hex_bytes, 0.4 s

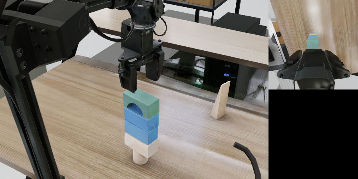R 13 319 559, -1 100 -1, 68 1 73, 51. Camera 502, 0 52 85, 100 0 0

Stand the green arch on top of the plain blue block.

7FA80180280080080000F
